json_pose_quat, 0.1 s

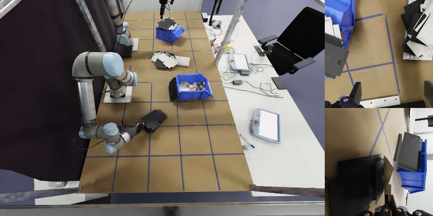R 279 -737 85, 63 68 -37, 25 27 93, 1. L 431 261 369, -9 3 -100, -17 -99 -2, 87. Camera 421 -1131 1018, 0 49 -87, 100 -1 -1
{"right": {"position": [0.279, -0.737, 0.085], "rotation": [0.203, 0.301, 0.772, 0.522], "gripper": 0.001}, "left": {"position": [0.431, 0.261, 0.369], "rotation": [0.013, -0.995, 0.085, 0.044], "gripper": 0.087}}

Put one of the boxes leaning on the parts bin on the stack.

{"right": {"position": [0.274, -0.742, 0.067], "gripper": 0.000}}
